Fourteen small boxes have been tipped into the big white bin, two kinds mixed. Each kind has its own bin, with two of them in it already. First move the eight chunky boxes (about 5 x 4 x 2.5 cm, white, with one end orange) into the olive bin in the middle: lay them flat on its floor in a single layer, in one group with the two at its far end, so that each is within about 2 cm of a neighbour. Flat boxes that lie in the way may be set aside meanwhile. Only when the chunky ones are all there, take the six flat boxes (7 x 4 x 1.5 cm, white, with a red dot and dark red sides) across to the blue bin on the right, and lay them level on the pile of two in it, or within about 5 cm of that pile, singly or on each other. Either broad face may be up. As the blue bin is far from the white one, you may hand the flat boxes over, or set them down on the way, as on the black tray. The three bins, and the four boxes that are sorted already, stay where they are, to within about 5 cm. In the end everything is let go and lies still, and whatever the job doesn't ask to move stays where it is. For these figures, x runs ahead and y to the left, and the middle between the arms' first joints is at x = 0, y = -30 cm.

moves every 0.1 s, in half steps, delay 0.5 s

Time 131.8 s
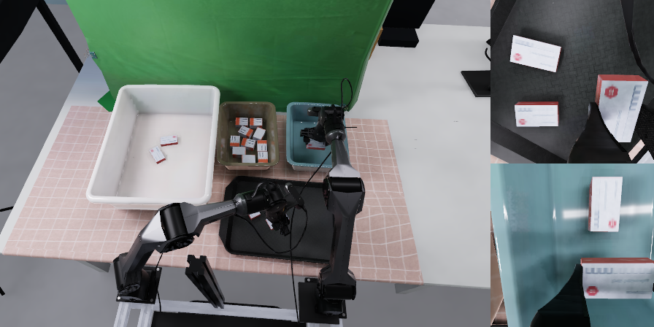C559 R569739413502598521600500491067 L528739336514599507546499411036

R499576520 L496580498496496508490
R499578518 L498582498496498506490
R497574512 L500578500
R498558508 L502564500
R498544506 L500552500
R496530504 L500538500498498502520
R496522504 L498530498498498502520
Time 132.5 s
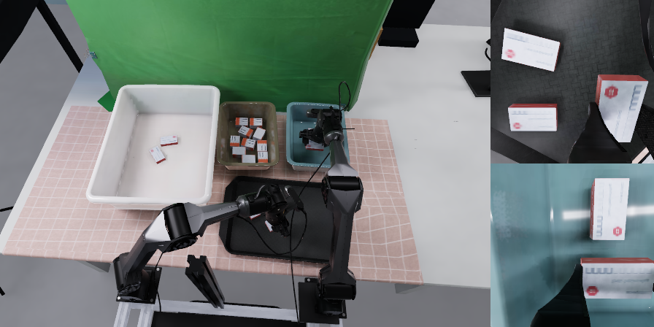C559 R569745415502598522600500491067 L527745335511599505547500412036

R496518502 L496524498498498502513
R496516502 L496524496
R496516502500502498521 L494508496
R496518502500502498521 L494490496
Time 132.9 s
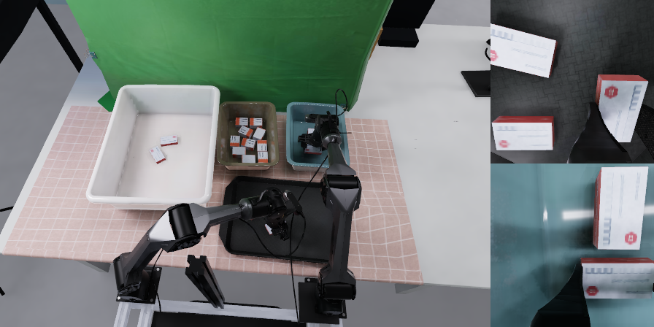C559 R570752416502598522600500491067 L528753336511599505547500412039

R500516502500500496514 L490462507500496502506
R502512498 L487436517500494500506
R502492496 L477416555506484492520
R500474494 L467412588509476485517
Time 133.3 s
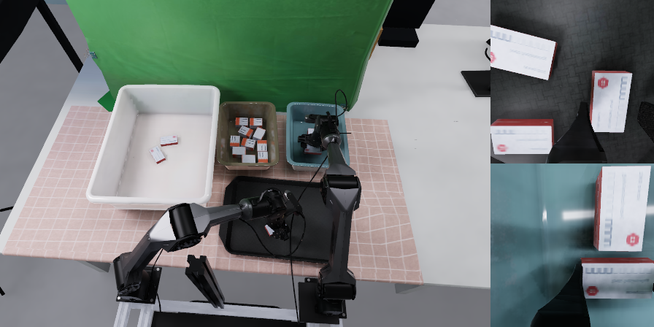C559 R569753416502597522600500491072 L528753336511599505547500412054

R493448488 L451416617511470481521
R487420483 L444420632513466481514
R460396470504494500485 L434426636513464483507
R437386458506490498485 L430430636515464483500
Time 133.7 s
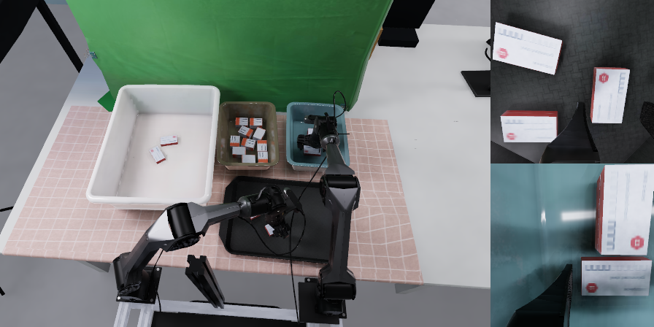C559 R569755417503597523600499491086 L527748337511599506549500413064

R414388439508486498481 L422432631515464483500
R405396421506484498488 L415432629515464485500
R402432400506482498494 L407432624517464485500
R403462387508482500500 L401434620517464487500
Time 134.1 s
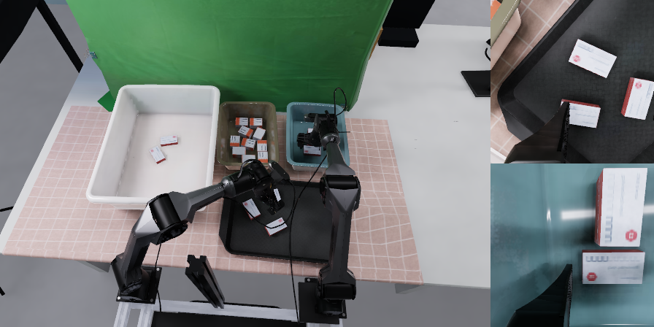C559 R567746415503598522600499491079 L517733359518597515565499424089

R413500377510482499500 L390440613515462489500
R423520376514480501500 L384446609514462491500
R436522368514478503500 L376460601512460493500
R444516363514478505500 L369470596510460495500
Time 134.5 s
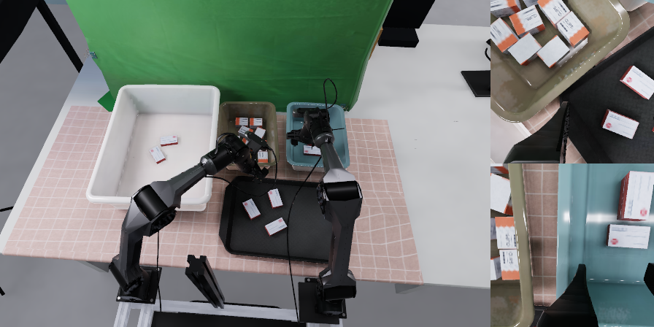C559 R552730403501596526600498501061 L503723381521594526579499439089

R458510368514478505500 L361490586504458498500
R471510376514480505500 L359502582500456498500
R482524425510486503500 L356532571492456500500
R490536469506494504500 L357558560486456501500
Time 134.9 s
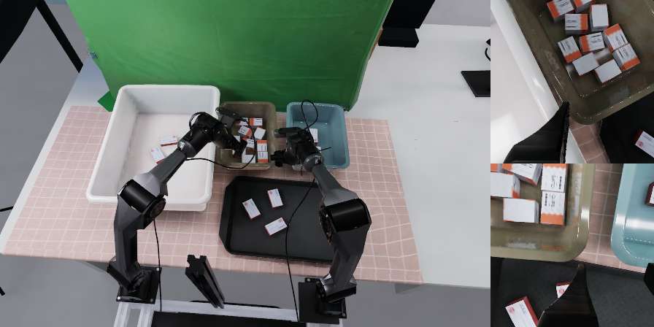C559 R538732384499596529599498511061 L486716397519591536590499456089

R496524498 L359576548482458501500
R498510502 L360584540480458501500
R500506502 L370580530482460501500
R502506500 L381576521482464501500
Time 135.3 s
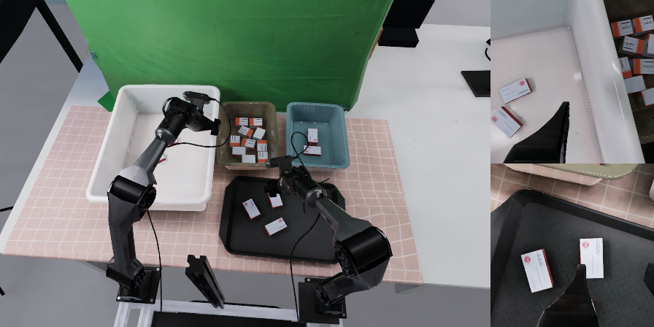C559 R532735361493594534597499523061 L462713412511590543598498479089

R502506500 L421570515488476501500
R502506500 L457566513492486500500
R502506500 L484544509496494500500
R502504500 L500530506
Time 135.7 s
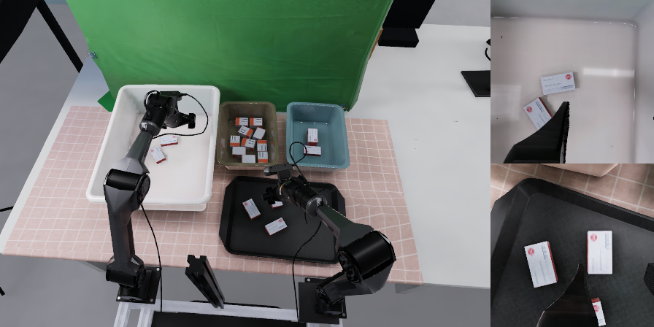C559 R531738359490593537597500525061 L438724420500593536600498503089

L502518502
L502514502
L502514500
L502514500
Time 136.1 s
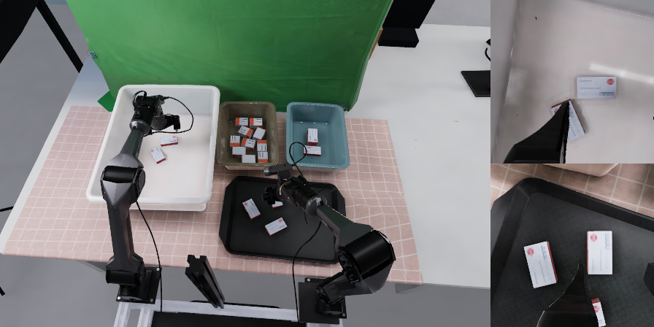C559 R531738359490593537597500525061 L424734423495595529598500518089

L502512500
L502508500
L502504500
hold
